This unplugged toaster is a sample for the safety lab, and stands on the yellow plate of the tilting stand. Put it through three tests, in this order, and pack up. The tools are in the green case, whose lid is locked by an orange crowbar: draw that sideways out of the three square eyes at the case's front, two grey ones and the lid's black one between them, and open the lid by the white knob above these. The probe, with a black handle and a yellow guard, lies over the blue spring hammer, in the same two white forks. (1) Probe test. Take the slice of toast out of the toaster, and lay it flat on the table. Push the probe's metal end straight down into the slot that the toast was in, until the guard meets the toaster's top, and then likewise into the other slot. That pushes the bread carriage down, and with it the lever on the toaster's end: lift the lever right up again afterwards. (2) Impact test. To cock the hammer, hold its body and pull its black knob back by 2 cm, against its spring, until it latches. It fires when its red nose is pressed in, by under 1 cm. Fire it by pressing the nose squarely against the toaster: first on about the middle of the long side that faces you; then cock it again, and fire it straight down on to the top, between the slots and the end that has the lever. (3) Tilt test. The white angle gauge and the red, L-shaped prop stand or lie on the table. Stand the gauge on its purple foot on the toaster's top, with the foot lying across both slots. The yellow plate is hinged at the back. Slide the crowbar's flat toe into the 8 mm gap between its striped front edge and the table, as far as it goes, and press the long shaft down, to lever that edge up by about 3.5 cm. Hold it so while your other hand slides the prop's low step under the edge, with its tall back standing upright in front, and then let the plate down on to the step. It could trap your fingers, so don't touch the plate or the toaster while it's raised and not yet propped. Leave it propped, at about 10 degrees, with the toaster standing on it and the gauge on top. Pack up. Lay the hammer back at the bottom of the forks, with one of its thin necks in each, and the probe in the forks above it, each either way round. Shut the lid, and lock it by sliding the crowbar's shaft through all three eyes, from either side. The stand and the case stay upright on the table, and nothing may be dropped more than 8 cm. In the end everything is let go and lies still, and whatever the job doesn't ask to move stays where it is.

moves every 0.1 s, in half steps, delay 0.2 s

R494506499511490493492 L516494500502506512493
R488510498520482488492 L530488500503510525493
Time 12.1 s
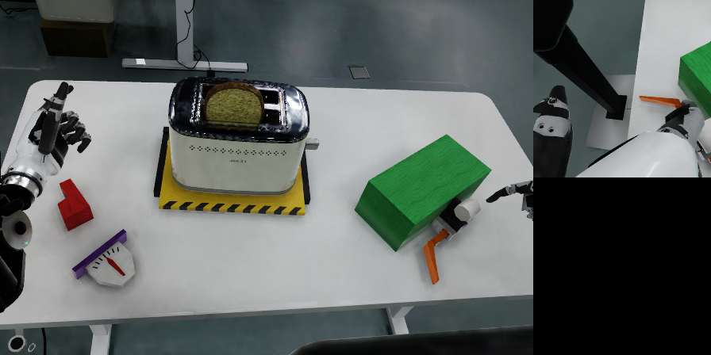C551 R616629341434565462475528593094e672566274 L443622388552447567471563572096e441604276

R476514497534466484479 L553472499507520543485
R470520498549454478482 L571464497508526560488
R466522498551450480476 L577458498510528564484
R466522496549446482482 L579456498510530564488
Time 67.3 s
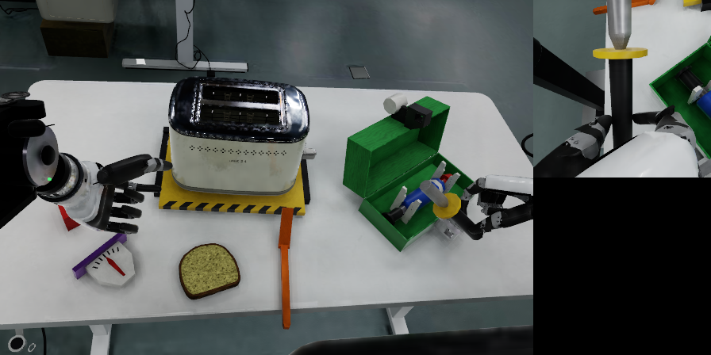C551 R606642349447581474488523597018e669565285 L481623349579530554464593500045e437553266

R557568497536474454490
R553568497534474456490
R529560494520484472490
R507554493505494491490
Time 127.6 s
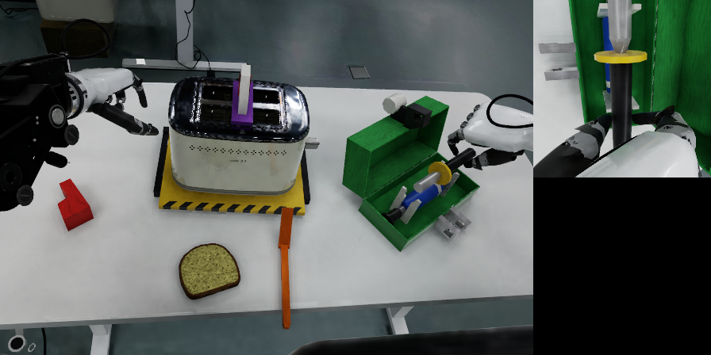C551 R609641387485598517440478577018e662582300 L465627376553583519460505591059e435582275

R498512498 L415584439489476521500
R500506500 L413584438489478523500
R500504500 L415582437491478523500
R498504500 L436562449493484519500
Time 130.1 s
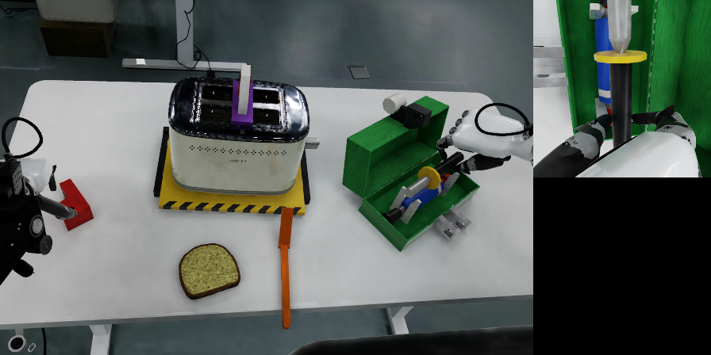C551 R608644387485598517439478576018e660585301 L437654357524595520435500576058e431583264

R500504498
R500504500
R500504500
R500504498
R500504498
R500504500
R502504500
R500504498
R500504498
R500504500
R502504500
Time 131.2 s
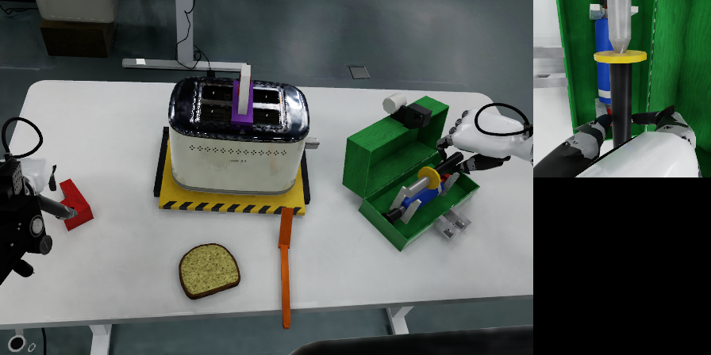C551 R608644387485598517439478576018e660585301 L437654357524595520435500576058e431583264

R502504498
R500504498
R500504498
R500504498
R500504500
R502504500
R502504500
R500504498
R500504498
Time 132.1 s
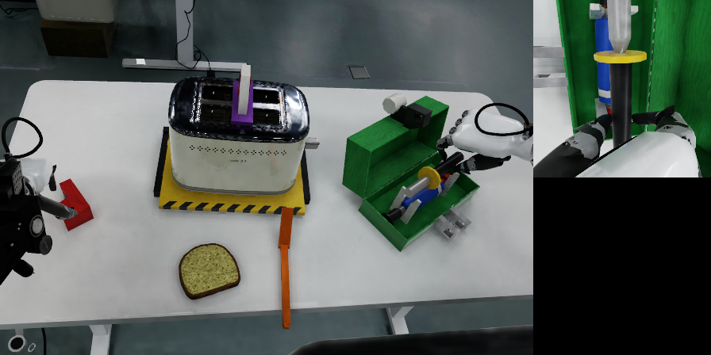C551 R608644387485598517439478576018e660585301 L437654357524595520435500576058e431583264

R500504498
R500504500
R500504500
R499512494498502500490 L500508500
R497520490 L500518500
R497532490498502500490 L500538500
R499538494 L502552500
R499534496 L504546499
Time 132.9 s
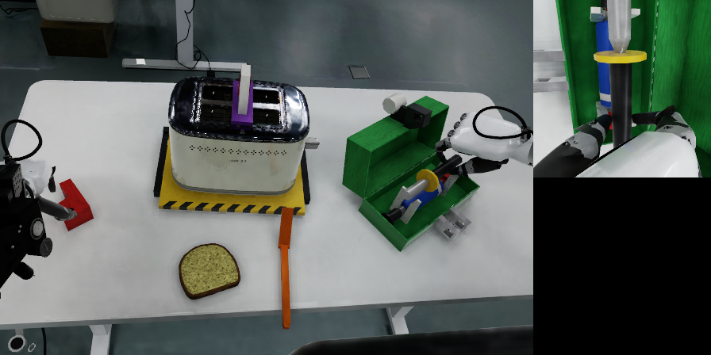C551 R608647386485598517440478577018e660586301 L436657357524595521435499576058e432584264

R500526498 L504532499
R498514498500500500514 L508516503500502500482
R498508498500500500511 L511506505500502502482
R500506498498500500507 L509502505500502502479
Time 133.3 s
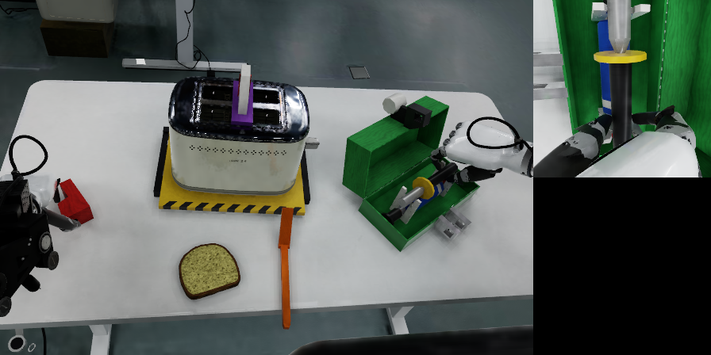C551 R608651386485598517441478577018e659587301 L437663357524595521435500576045e432588266

R500506498 L507500505500502500485
R500504498 L506500503500502500490
R498504498 L504500502500502500490
R498504498 L504500502500502500490
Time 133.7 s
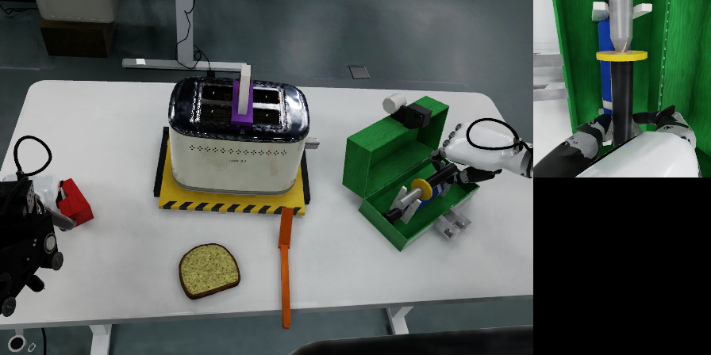C551 R608651386485598516440478577020e659588301 L437663358523595521435499576035e433588266

R500504500
R500504500
R502502500500500500512
R506498503500500500512
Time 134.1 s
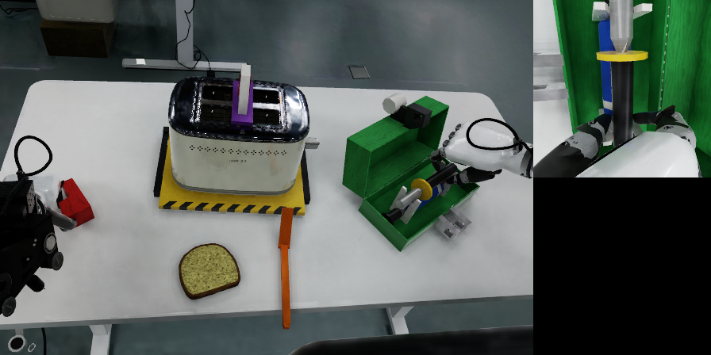C551 R608652386485598516441478577020e659588301 L437663358523595521435499576035e433588266

R506500501500500500507 L502486500
R504500501 L500470500
L496458501
L494454501
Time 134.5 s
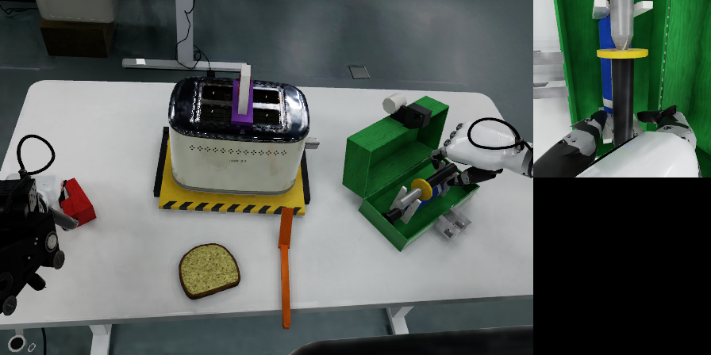C551 R609651386485598516440478577029e659588301 L438661358524595520436500577035e432587266

L496472501
L496488501
L496496498
L496496498
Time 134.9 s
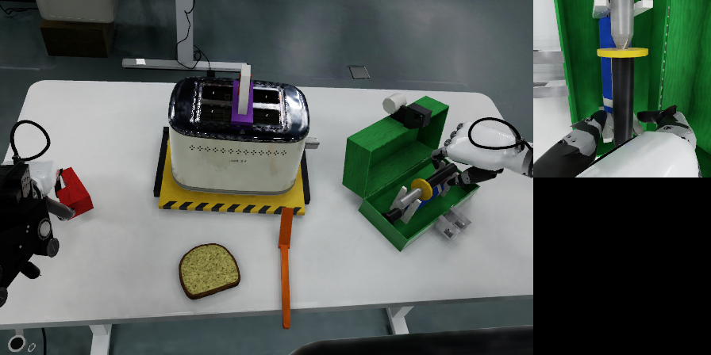C551 R609651386485598516440478577029e659588301 L438656358524595520436499577035e432584265

L496498499
L496498499
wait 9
R500478500 L501490496498492488490
R500458500 L503480494497484475490
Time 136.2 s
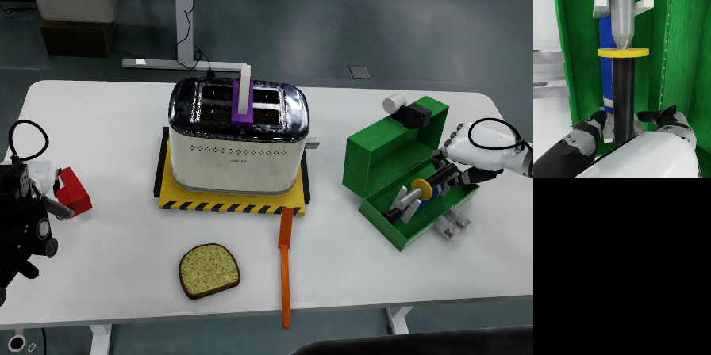C551 R609651386485598516440478577029e660587301 L438656358523595520436499577035e432584264

R493424507493518509506 L501464496497472459490
R487406510486538516506 L501456492497462447490
R480406514481550522508 L497454496499456445490
R478420511477558525507 L499462496497456445490
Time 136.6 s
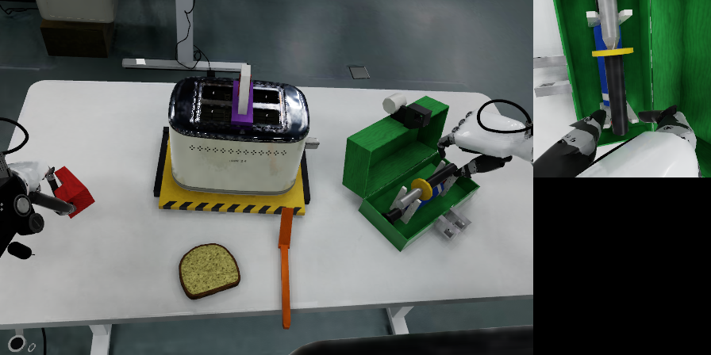C551 R608638387481597512455480587032e661583300 L439649357547585525425524562035e431582263

R472428513477560525508 L500468498497456445490
R466432514474560527507 L500470502499454445490
R453444522474558527508 L498476502499454445490
R446452531476558527506 L498480502499454445490e499484492
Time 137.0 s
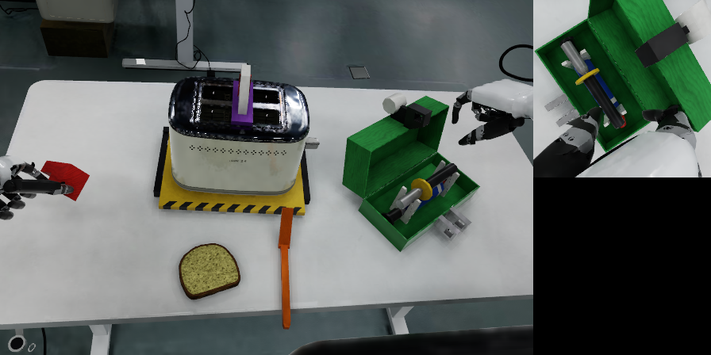C551 R605622391465593507504494600040e658579304 L440641357568560543426558535035e430579260

R423478553476556529505 L498484502497454445490e499484494
R411472581483558526500 L495482505497454447490
R416462590491552521500e345378563 L497486506497454447490
R422454591498546516500e346422551 L498492504497456445490
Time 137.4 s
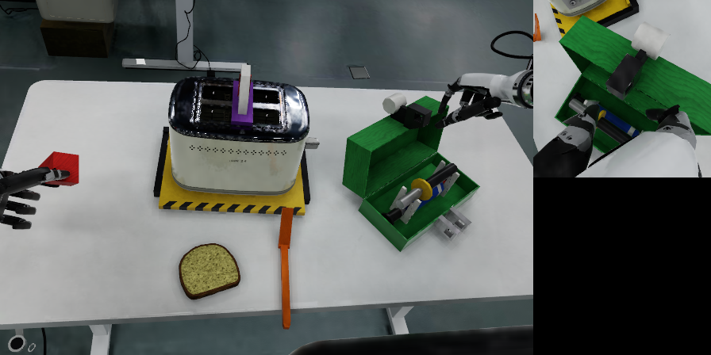C551 R594625396450587502540521589044e644570314 L440637358568530567450586512035e430578258

R438450561507520507500e400460525 L496498501495456445490
R459472519506498501500 L494500501495456445490
R490496501 L496502503495458443490e501496496
L496506501493458443490e500496498
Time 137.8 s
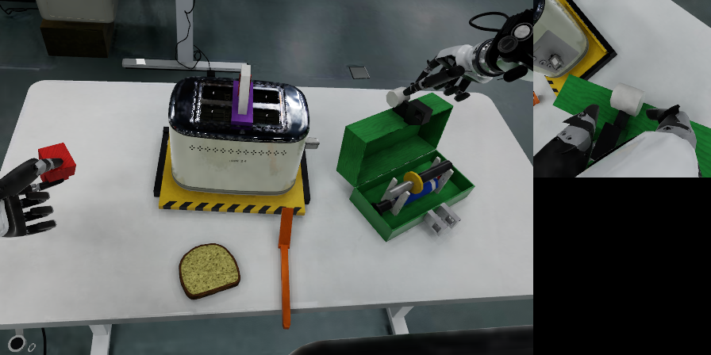C551 R585619407446583511555526579045e626558321 L440635359549506587489599499035e430579256

Re484480496 L492508503493458445490
Re480474495 L496510501493460443490
R490486503 L500518500492462440490
R492492501 L502522500494464439490
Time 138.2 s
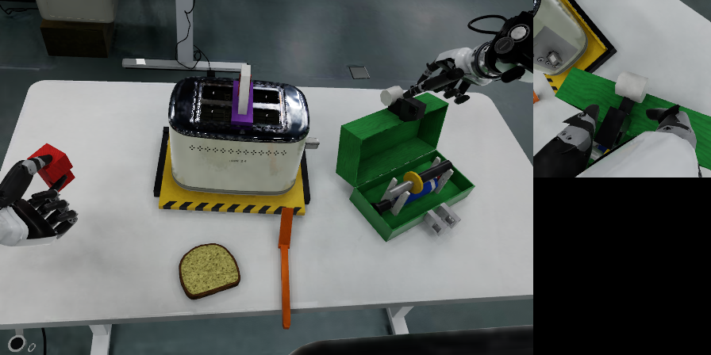C551 R585620407446583511556526579045e625556321 L438635359519494598534594499035e430580255

L498526500494464439490
Re484484496 L494528497492464438490
Re480480495 L494532497492466438490
R490490501 L493536495494466437490
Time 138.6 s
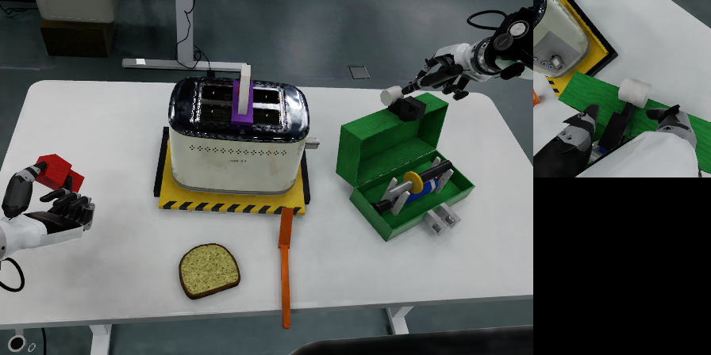C551 R586621407446583511556526578045e623554320 L438638359489496599572568511035e430585253

R494496501 L491542493494466435490
L487546490494468435490
L478554485496468435490
Re482486496 L470560482496466435490
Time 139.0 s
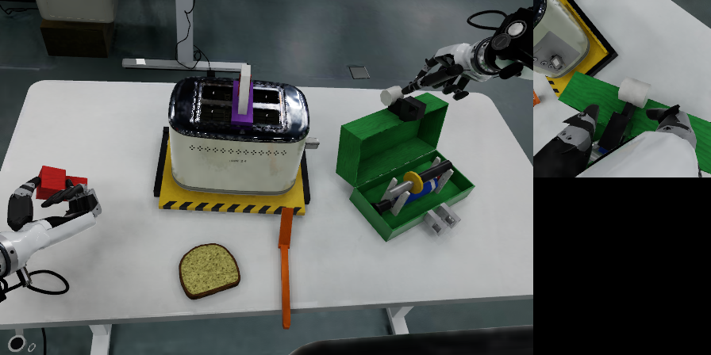C551 R585619407446583511555525579045e621552320 L435645359466511593591529530035e431592252

Re478482495 L478566483498476455490
R488490500 L489564489499488478490
R492494501 L499548494497496490490
L504532499e514536498
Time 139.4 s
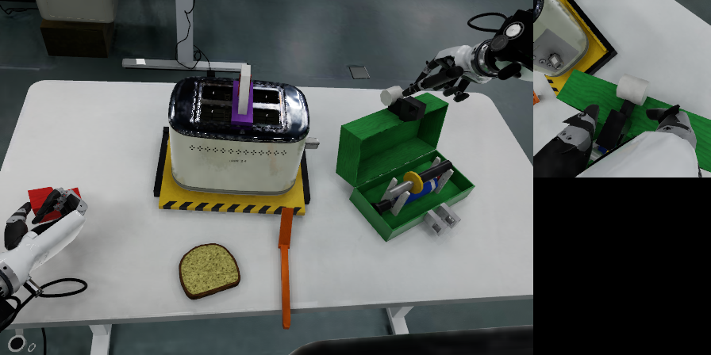C551 R585620407446583511555526579045e619551319 L430656356455525586589499546035e434601252

L504514501500500498514e511526493
L502510498500498498511
L504508499
L504506499
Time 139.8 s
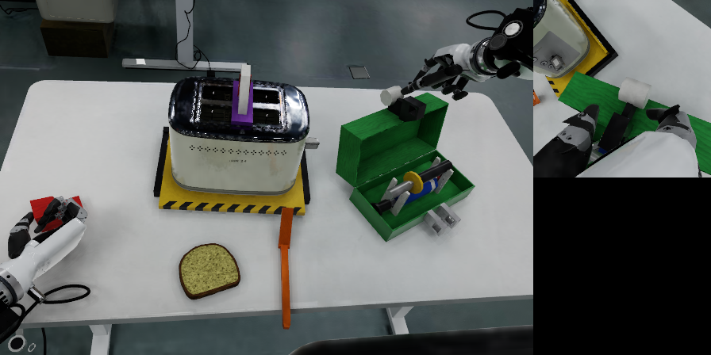C551 R585619407446583511555526579045e618550319 L430659356455525586588498547037e436605252

L504506499
L504506499
L504506499
L504506499
L504504499
L502498500500500498516
L500492500500500498516
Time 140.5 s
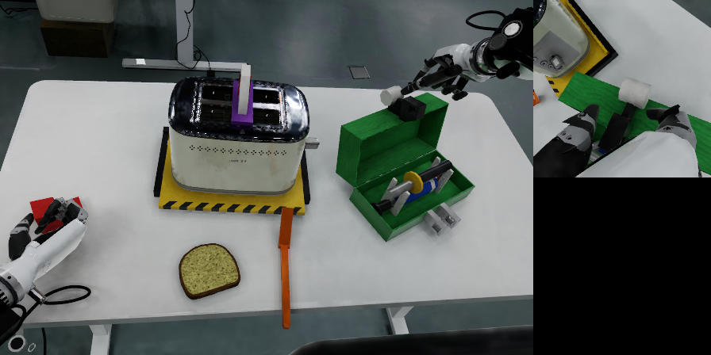C551 R584620407446583511555526579045e618550319 L430660356455526586588498547037e436606252

Re488490496 L500492500500500500509
Re488490496 L498496500
R492494499 L496498499
R496498499 L496498499
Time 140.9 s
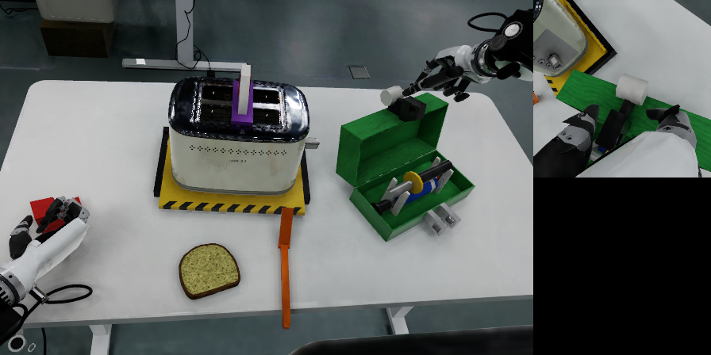C551 R585620407446583511556525579045e617550319 L431659356456526586589497546050e436605252

L496498499
L496498499
L496498499
hold
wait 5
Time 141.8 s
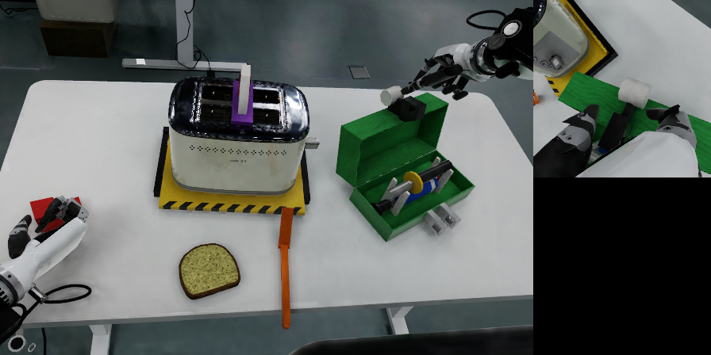C551 R585619407446583511555525579045e616550319 L431659356456526586589498546050e435604250

R497508508501508504500 L510494481
R494516517503516508500 L519490462
R490536519501514506500 L534490456502486498500
R484548516501510504500 L544488457504470497500
R485544508 L548498484503452490500e528548457
R488536502 L534506515504434486500e552596489
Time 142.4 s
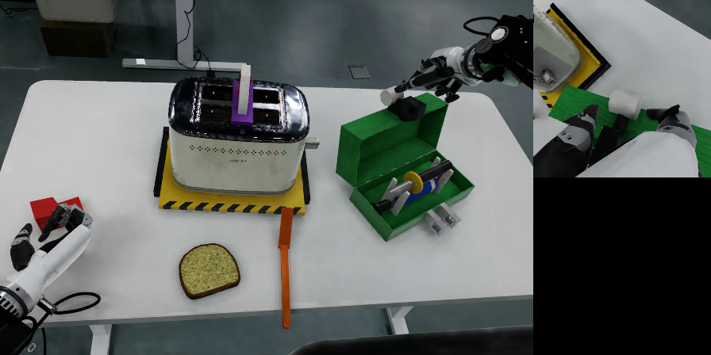C551 R582624412443580519561526574045e614554321 L436655348445523580582496557050e436605245

R491516505498500500485e477510503 L533506526505426480500
R491502507498500500485e476504501 L528502530499428480500
R491494507502500498487 L526498536496430481505
R496496503502500500492 L521496537496428483505
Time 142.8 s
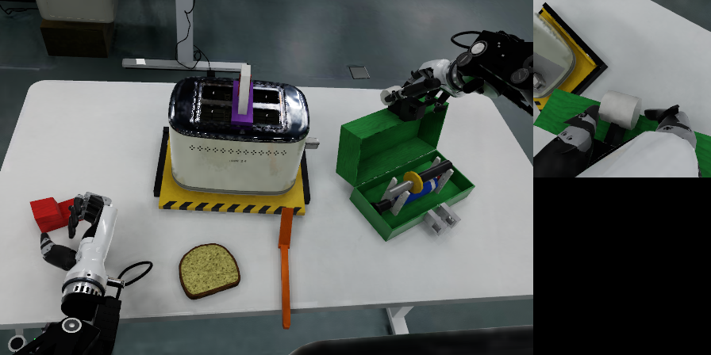C551 R581629412443580518562528573038e611558323 L438657351413530540540492591050e446619249

R500496502502500500492 L515498538494428485500
R500494502502500500493 L513496542492430487500e619522642
R500494502 L509494537495446491500e619514606
R500496502 L515508524496462487500
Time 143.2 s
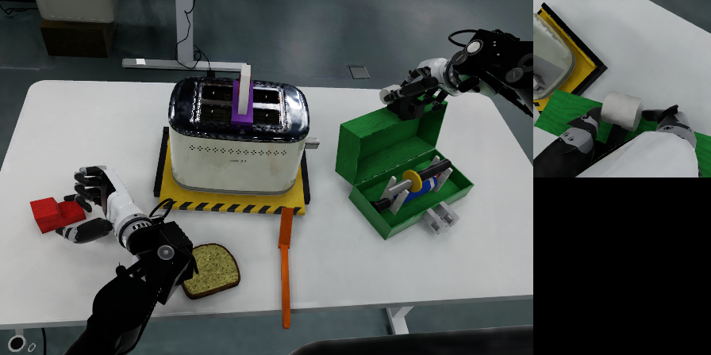C551 R580629412443580518562527573037e610558323 L437656357408537487485496599052e462628271

R505492495504500502490 L511508511495482493500
R509486489506500503490 L511502507
R519478474507500505490e525452481 L506502503
R525474465511500507490e536444474 L506500503e518506498
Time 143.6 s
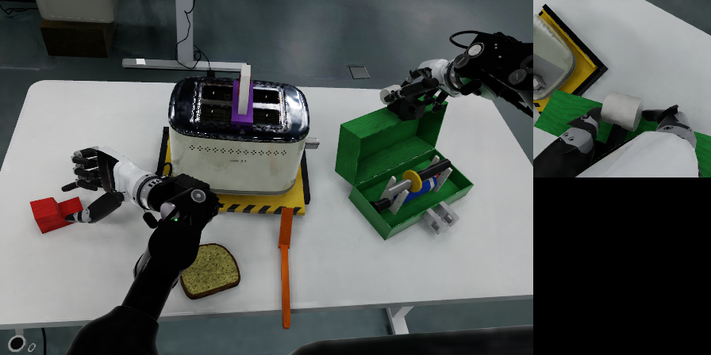C551 R581628411442579520562527574037e612555321 L438657360413541471469500595052e477629284

R529474459513500508490 L506500503e521508497
R532478458513500508490 L508508499
R532482456509500507490 L506504499
R532484456507500505490 L506502499
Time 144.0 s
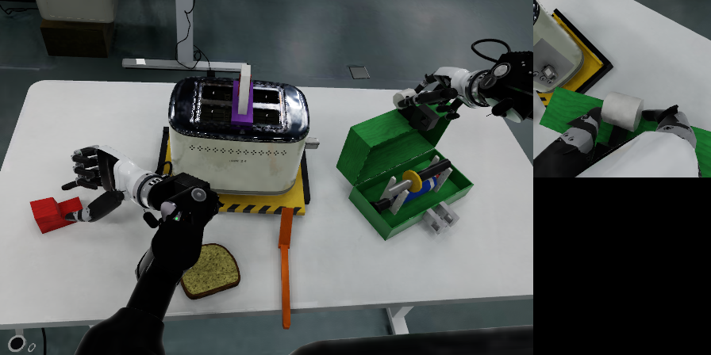C551 R586624403438574527560523576037e619547317 L438657360413541471468500595052e478630284

R532490456 L506502501
R532492458500500500490 L504500501
R530496457496500498490 L506500501
R530500457 L504500501e516506498
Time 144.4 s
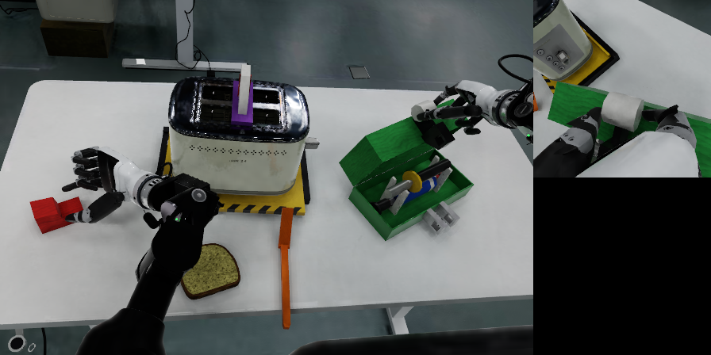C551 R592623394437572528560522577037e627541312 L438657360413541471468500595052e479630283

R528502457496502498490 L504502502e518506498
R527506459 L508508501
R525508461496500499490 L506504501
R525510461496500499490 L506502501
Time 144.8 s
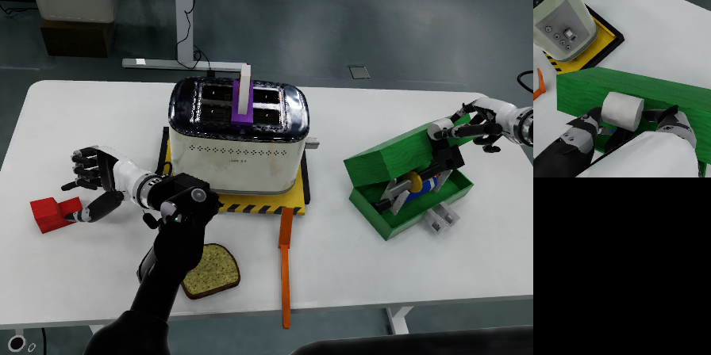C551 R598625384438574526561524576037e632538308 L438657360413541471468500595052e480630283

R525514463498500498490 L506502501
R525518463498500498490 L506502501
R523522463494500497490 L506502501
R523524465494500497490 L506502501
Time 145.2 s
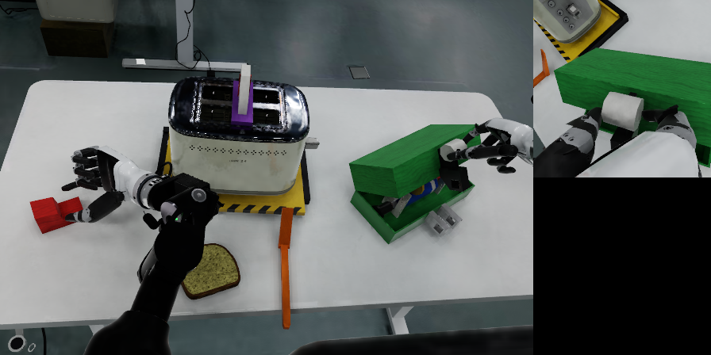C551 R603629376440576523561525576037e635537306 L438657360413541471468500595052e480630283

R520528466495500495490
R520534466493502495490
R520540468492500497490e516516504 Le512504498
R520542468492500497490e517520508 Le512504498
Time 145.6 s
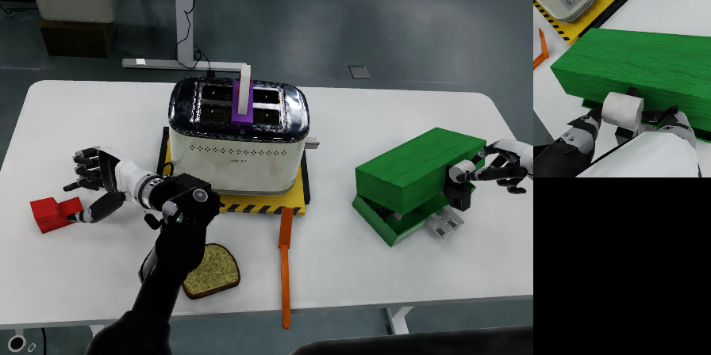C551 R607635369442579520562526574037e638538305 L439657360413541471469500595052e481631283

R518546470492502497490 L502504498
R516548472491502495490
R511540477493500495504
R506530485494500497500
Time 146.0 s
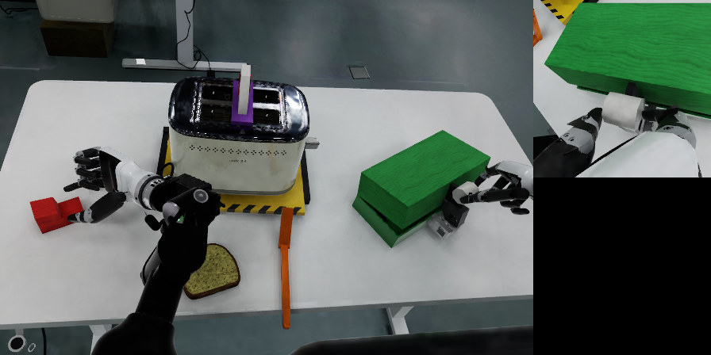C551 R610643364444581517563528573036e639542307 L439657360413541471469500595052e482631283

R503518490496500499514
R501508494498498500505
R501502496
hold
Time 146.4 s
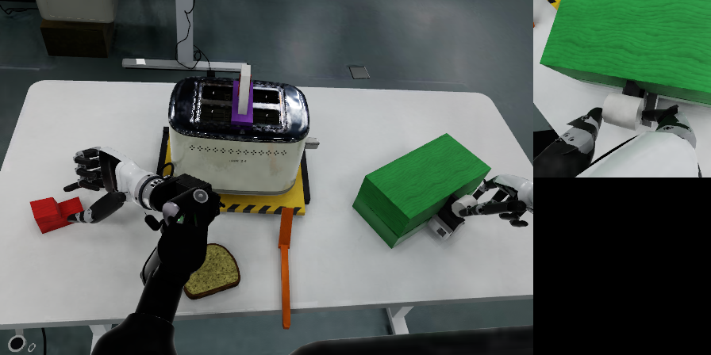C551 R611647362445582515563529572038e638544309 L439657360413541471469500595052e482631283

hold
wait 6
R502502496500500500513
R505504493500500500513
R505504495500502500506
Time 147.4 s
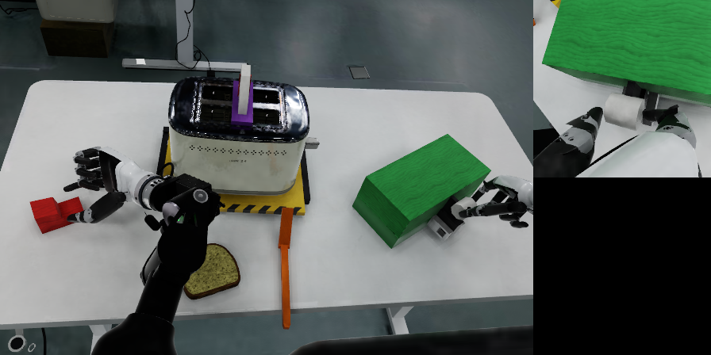C551 R611647362445582514562529573040e639544309 L439657360413541471469500595052e482631283

R504502499
hold
R504500502
R504500502
